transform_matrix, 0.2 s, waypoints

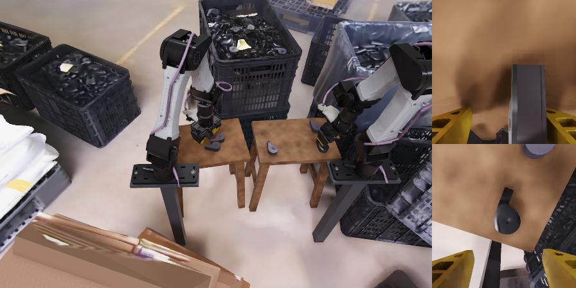R 186 -277 484, 16 6 -99, 41 -91 2, 61. L 263 185 416, 0 0 -100, 70 -71 0, 56. Camera -521 161 1332, 63 -1 -78, -2 -100 0
right matrix: 0.896 0.414 0.163 0.186 0.411 -0.910 0.056 -0.277 0.171 0.016 -0.985 0.484; gripper: 0.061
left matrix: 0.711 0.703 -0.001 0.263 0.703 -0.711 -0.003 0.185 -0.003 0.001 -1.000 0.416; gripper: 0.056

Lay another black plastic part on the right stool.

right matrix: 0.895 0.414 0.164 0.186 0.411 -0.910 0.056 -0.277 0.172 0.017 -0.985 0.484; gripper: 0.062
left matrix: 0.713 0.701 -0.005 0.265 0.701 -0.713 -0.007 0.185 -0.009 0.002 -1.000 0.417; gripper: 0.055
